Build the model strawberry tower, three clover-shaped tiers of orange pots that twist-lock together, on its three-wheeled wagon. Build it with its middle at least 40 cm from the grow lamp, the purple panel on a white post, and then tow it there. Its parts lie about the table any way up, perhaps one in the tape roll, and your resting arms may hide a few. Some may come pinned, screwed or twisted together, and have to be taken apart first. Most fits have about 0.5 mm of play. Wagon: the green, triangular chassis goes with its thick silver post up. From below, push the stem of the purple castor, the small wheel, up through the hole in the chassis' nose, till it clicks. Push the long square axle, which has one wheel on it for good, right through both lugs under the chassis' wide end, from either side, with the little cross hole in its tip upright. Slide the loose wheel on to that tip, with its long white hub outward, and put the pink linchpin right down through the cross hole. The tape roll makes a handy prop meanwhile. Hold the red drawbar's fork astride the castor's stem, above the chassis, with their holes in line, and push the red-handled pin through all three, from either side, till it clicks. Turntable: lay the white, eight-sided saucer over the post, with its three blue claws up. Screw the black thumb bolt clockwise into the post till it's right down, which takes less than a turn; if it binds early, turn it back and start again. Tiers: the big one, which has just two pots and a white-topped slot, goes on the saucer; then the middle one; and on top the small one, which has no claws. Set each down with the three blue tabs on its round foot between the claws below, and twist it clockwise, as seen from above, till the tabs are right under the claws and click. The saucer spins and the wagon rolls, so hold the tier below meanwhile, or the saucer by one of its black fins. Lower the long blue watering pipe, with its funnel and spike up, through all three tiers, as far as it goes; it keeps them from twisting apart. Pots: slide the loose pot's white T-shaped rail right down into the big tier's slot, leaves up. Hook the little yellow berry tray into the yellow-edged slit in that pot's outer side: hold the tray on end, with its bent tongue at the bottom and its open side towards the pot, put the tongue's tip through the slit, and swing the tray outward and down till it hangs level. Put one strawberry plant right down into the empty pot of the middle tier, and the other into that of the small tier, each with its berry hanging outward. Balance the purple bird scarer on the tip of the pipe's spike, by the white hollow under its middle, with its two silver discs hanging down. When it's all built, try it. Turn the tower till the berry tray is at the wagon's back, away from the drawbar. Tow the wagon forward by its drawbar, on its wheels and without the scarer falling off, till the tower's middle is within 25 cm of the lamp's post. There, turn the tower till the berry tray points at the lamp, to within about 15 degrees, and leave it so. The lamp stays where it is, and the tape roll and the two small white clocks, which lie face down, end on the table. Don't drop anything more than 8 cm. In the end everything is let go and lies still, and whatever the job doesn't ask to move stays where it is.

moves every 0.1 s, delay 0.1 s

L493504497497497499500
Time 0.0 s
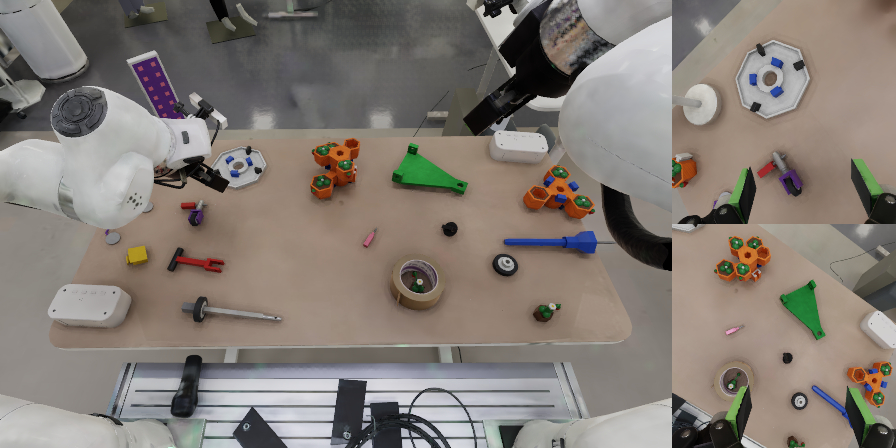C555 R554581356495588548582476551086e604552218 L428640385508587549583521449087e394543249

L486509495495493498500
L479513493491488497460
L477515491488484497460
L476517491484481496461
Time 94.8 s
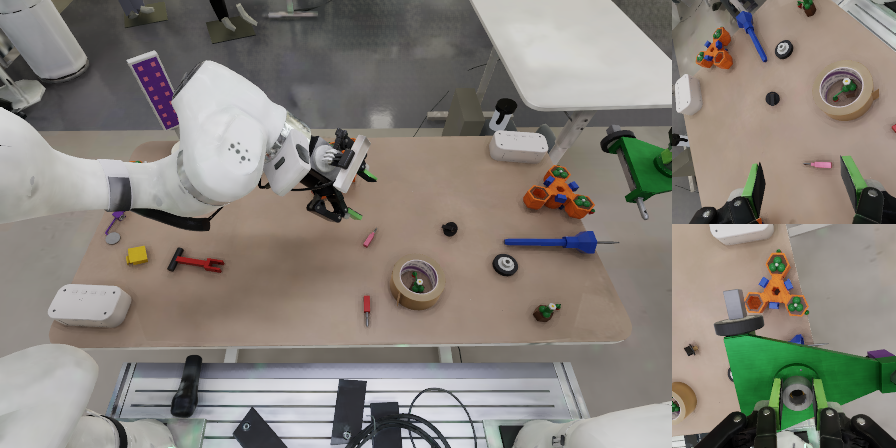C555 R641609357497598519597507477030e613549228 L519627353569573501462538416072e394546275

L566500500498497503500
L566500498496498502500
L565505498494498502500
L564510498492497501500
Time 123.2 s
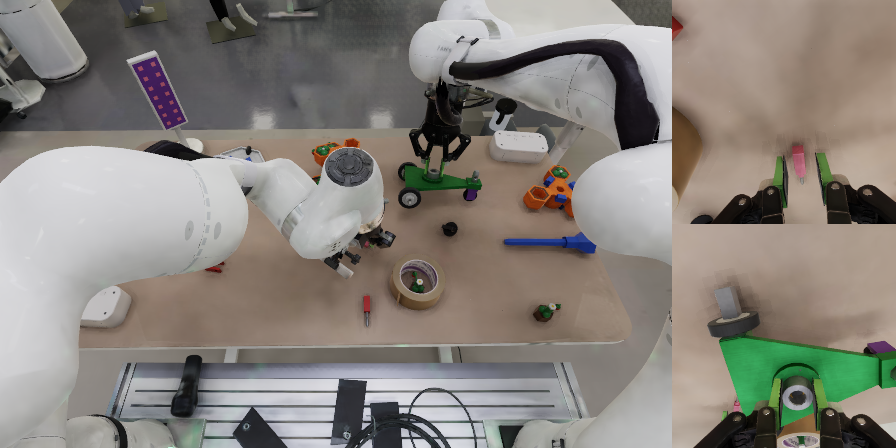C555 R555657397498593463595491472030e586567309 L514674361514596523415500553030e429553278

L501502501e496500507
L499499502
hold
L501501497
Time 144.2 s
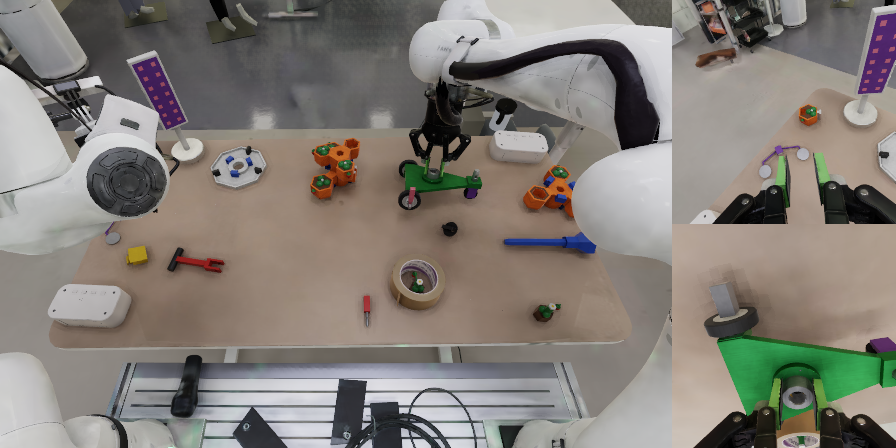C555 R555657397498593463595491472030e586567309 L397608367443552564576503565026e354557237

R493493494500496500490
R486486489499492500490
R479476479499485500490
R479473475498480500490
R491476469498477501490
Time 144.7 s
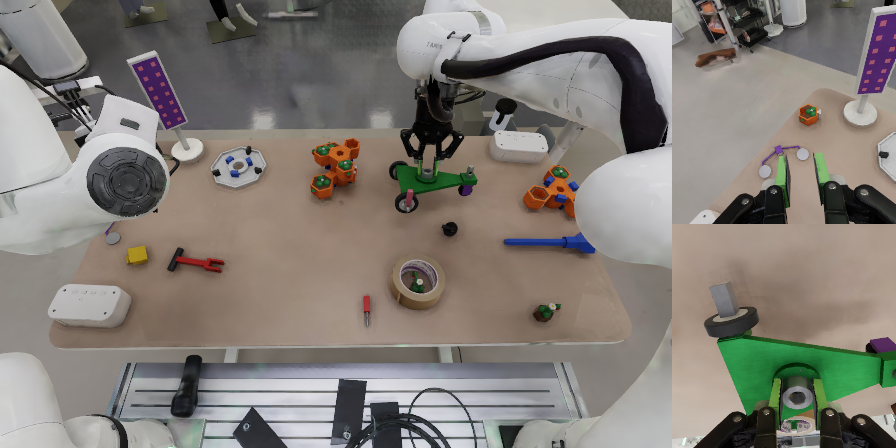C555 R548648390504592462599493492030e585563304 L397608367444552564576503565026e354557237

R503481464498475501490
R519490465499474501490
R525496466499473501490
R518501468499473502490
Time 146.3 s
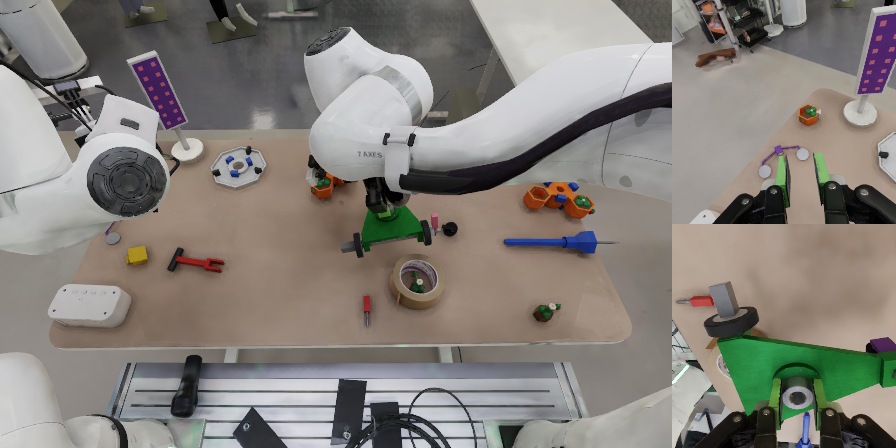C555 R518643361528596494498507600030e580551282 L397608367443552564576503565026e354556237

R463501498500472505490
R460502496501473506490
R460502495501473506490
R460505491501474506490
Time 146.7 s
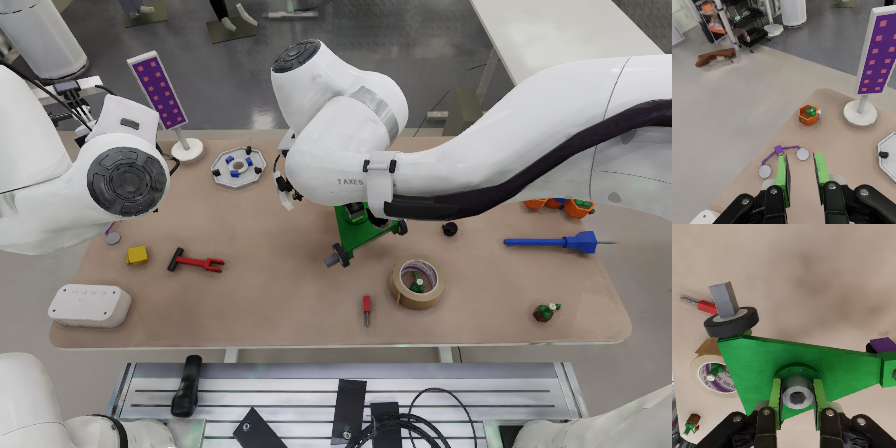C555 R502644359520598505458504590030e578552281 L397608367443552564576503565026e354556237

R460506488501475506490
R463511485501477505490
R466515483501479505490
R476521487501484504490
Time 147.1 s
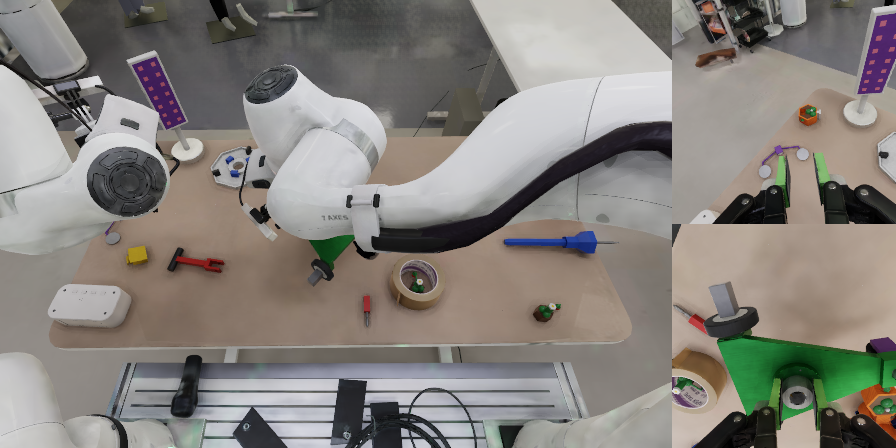C555 R486648352510599510429500571030e576552280 L397608367443552564576503565026e354556237

R484524492501487504490
R493523498500492502490
R495520501500495502490
R498510502
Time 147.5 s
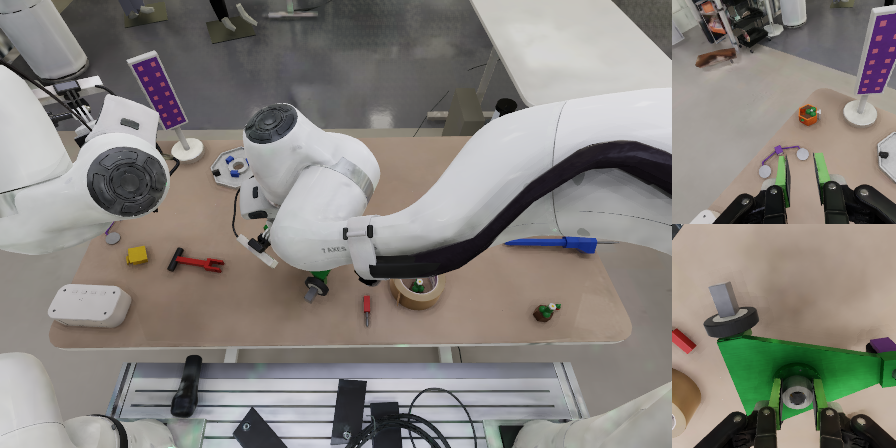C555 R482657350505599511421497561030e575553281 L397608367443552564576503565026e354556237

R498502502
R499498501
R499498501
hold
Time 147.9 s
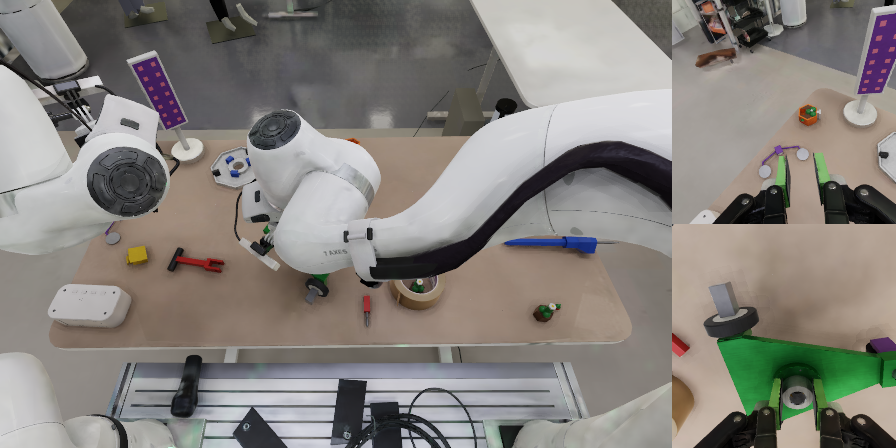C555 R482658350504599512421496561030e575553282 L397608367443552564576503565026e354556237

hold
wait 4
R499503500
R500506500499500498490
R500508500
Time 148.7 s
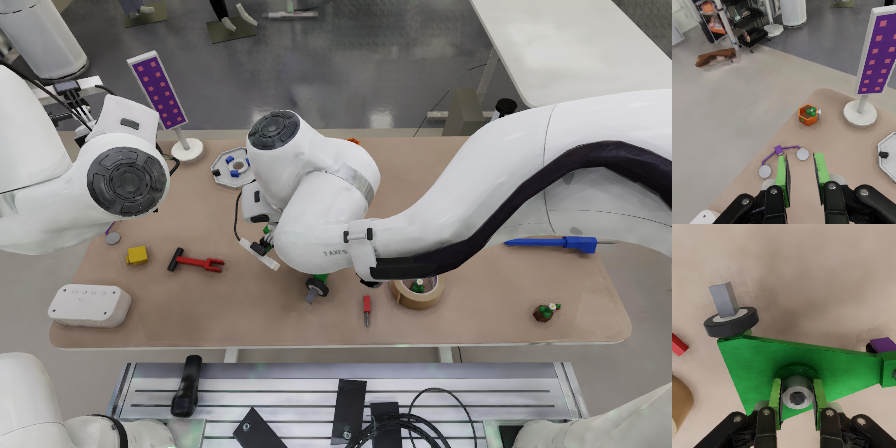C555 R482659350505599511420497560030e575553283 L397608367443552564576503565026e354556237

R499508500
R499507500
R500507499
R500504500
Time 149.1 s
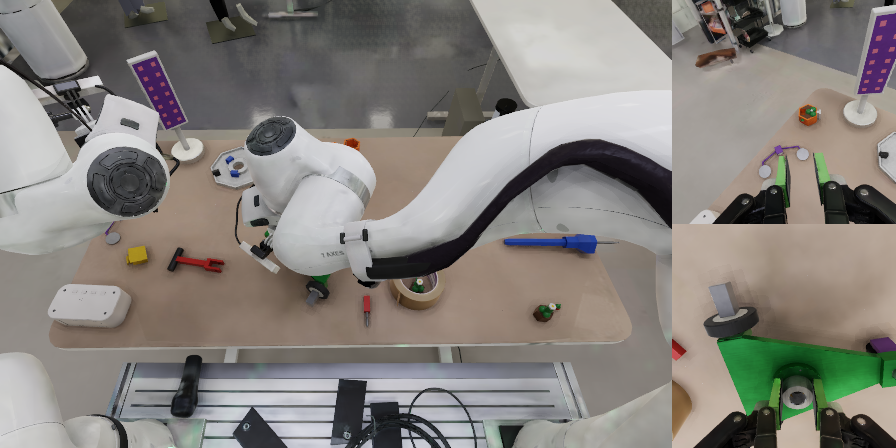C555 R482662350506599511420498560030e574554284 L397608367443552564576503565026e354556237

hold
hold
hold
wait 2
R501501500499500499516
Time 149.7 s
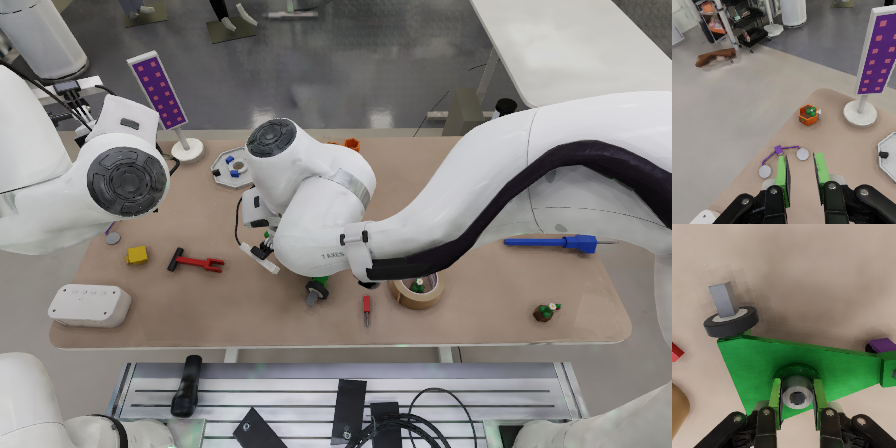C555 R482662350506599511420498560030e574554284 L397608367443552564576503565026e354556237

R501501500499500499516
R500501500499500499516
R498500500500500501509
hold
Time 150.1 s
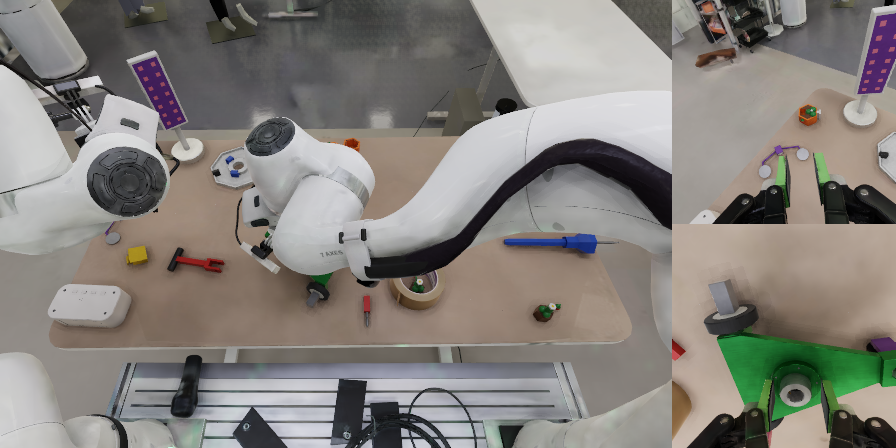C555 R482662350506599511420499560046e573554284 L397608367443552564576503565026e354556237

hold
hold
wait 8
R499485498 L502508497498506501500
R498470497 L503515495496511502500
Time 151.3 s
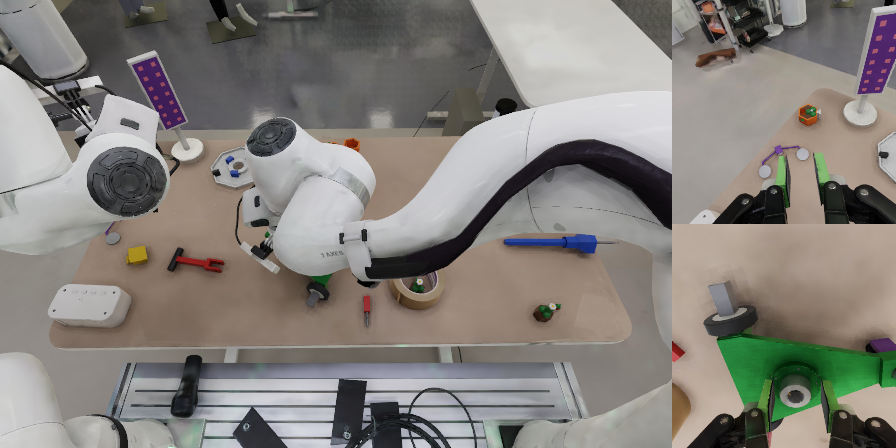C555 R482661350506599511421498561046e574554283 L397608367445552565578505563026e351559236

R503464493500511499500 L502524492493520503505
R508472491499522498500 L501526491491526505505
R513488489499528497486 L502528491490530505505
R515494488499531497486 L501526491489531505500
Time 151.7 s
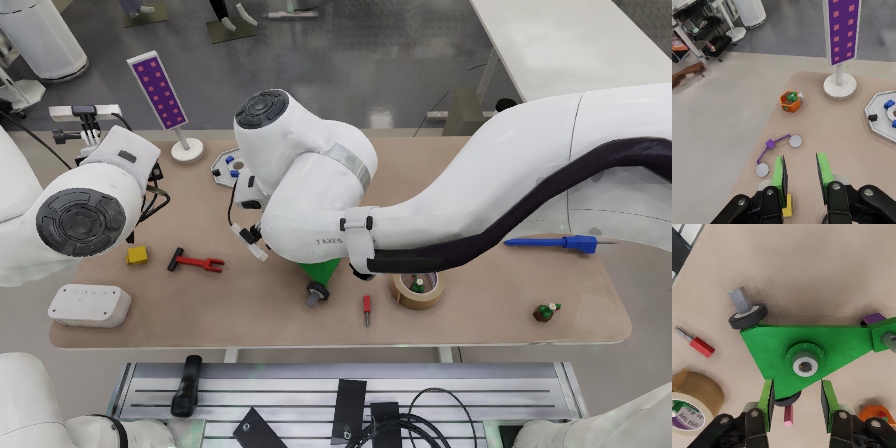C555 R485649347510599507440500580043e576552279 L399619364465558573593517531031e341570229

R517500489499532497490 L501524493488532505500e477547472
R516502490499533498500 L501523493488532506500e482544476
R516503491499533498500 L502523492489532506500
R515503490499533498500 L504523491488533505500
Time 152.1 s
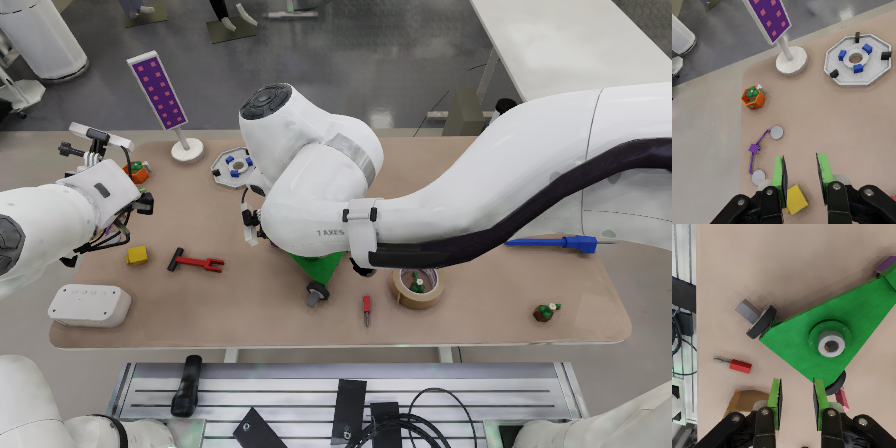C555 R492649342515599499484504599032e577551278 L400629361493569572595527483032e331588222

R514503490499533497500 L503522492487533505500
R513504491499533497500 L502521492487533505500e488522504
R513504491500533497500 L504520492488532506500e490512511
R514504491500533498500 L504520492488532506500
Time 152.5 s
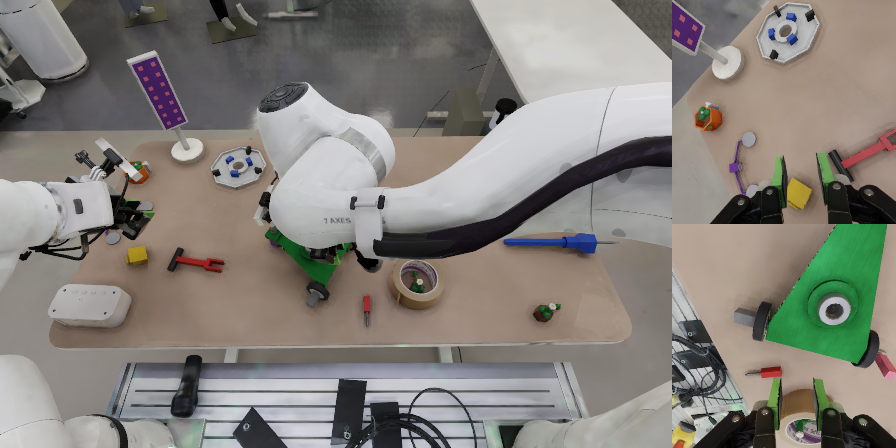C555 R498651338517598489534505594032e579550276 L401638357518581555573527437032e325599224

R514504490499533498500 L504522492488532506500
R514506491499533498500 L505521493487533505500
R513507492499533498500 L504522493487533505500e488494536
R513507491500533498500 L503522493487532505500e492487538
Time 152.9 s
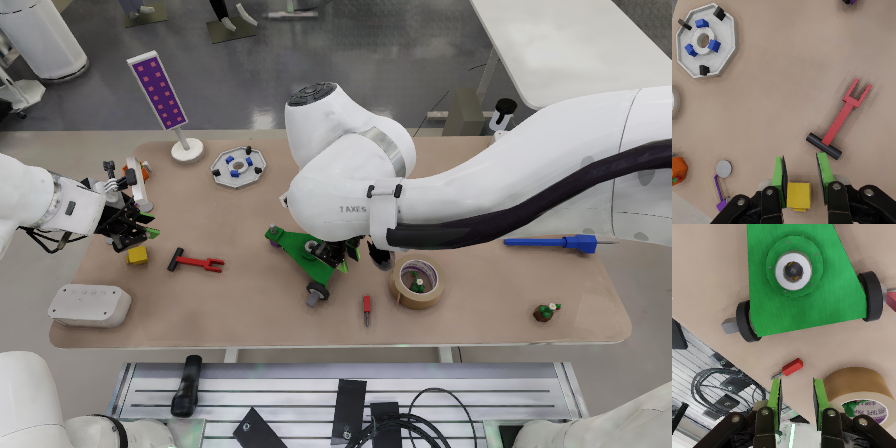C555 R504653334513597480574504567032e582548273 L403648354530591528532518407032e320601235

R513508490500532498500 L503524494489529506500
R513509490500532498500 L504524494489528505500
R512512490499531498500 L506524495491523504500
R512513491499528498500 L504521497492519503500
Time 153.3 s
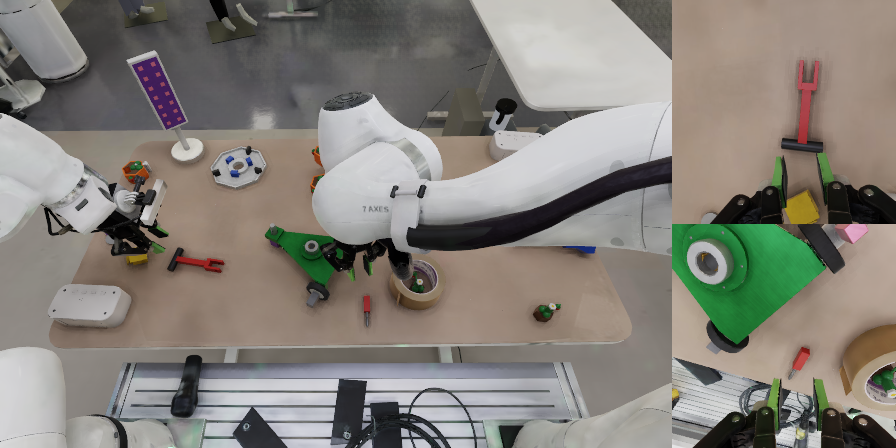C555 R509657330505597475597501525032e585547269 L405659351529596501492504400032e318597249

R508514492500523498500 L504519498496511502500
R505515493501519499500 L504518499498505501500
R502516494500512500500 L502510500e502496501
R501517495500505500500 L501504499e502495498
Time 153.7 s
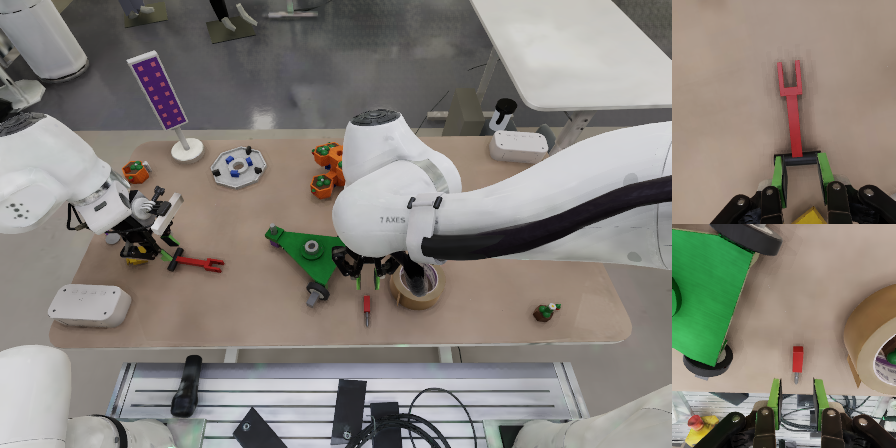C555 R512663326500596474600500498032e587546267 L406666350526596494482499402032e318596257

R499510498
R498503500 L501499498
hold
hold
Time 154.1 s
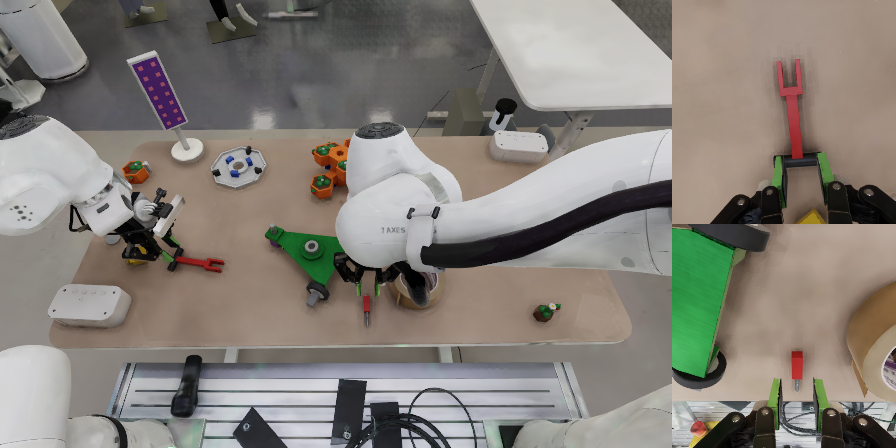C555 R511665325499596474600500497032e587546267 L406666350526596495482499402032e318595257

hold
hold
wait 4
R500508500 L503507501
R500514499500501500500 L505513502499501499500
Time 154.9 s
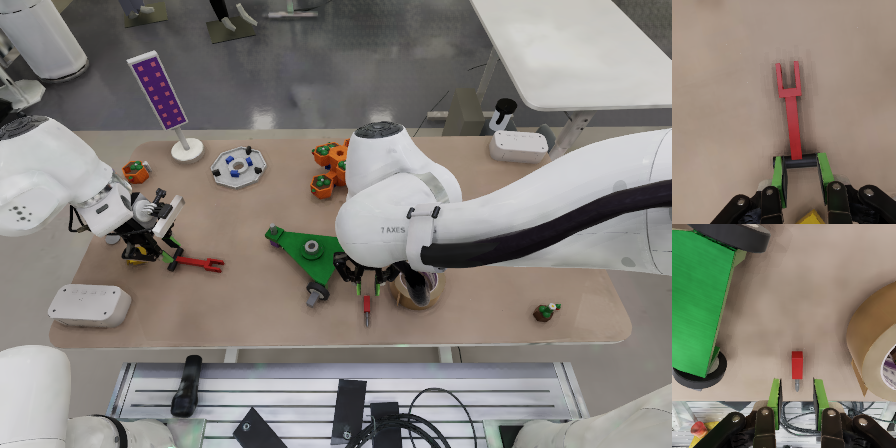C555 R512665325500596474600499497032e586546267 L406666350526596495482500402032e318595257

R500513500 L505512503
R500510499 L504511503
R500508498 L502509502
R500511498 L502512501
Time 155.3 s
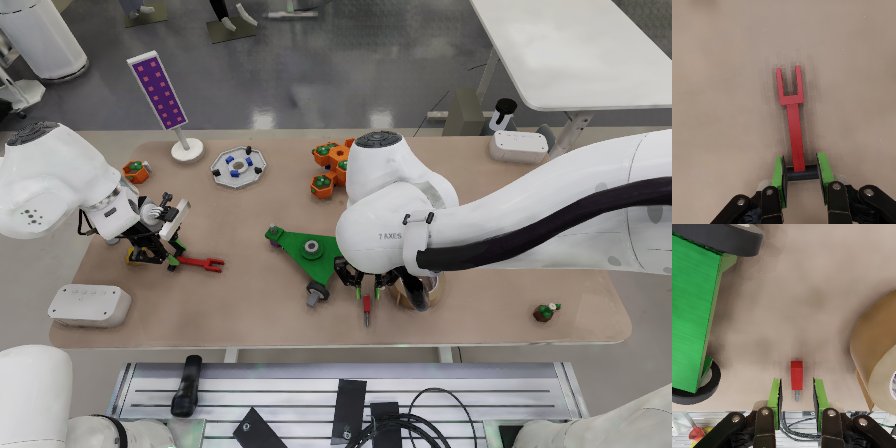C555 R512670325500596474600499496032e586546269 L408670350527596493481499402032e318596259

R499510499500501501500 L503510502
R499505499 L501506502
R500504498 L502506501
R500505498 L501507501
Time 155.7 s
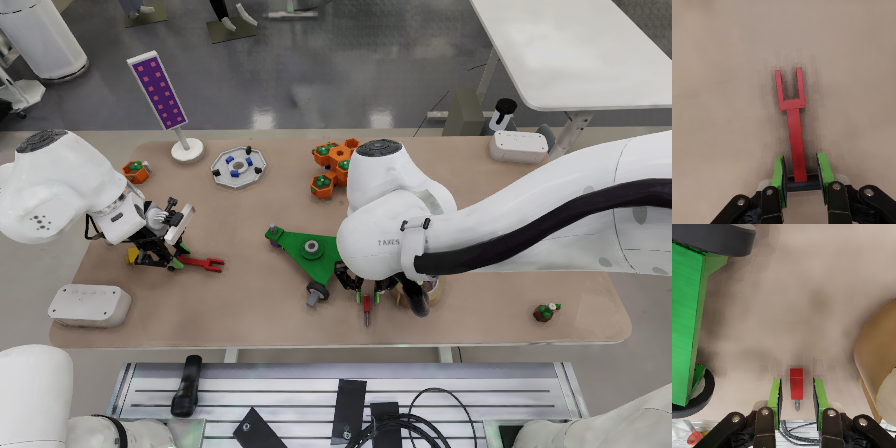C555 R512673325499596474600499495032e585547270 L409673350527596494481499402032e318596260

R499507498 L502509501
R498507498 L502508502
R498504499 L501505502
L500502501
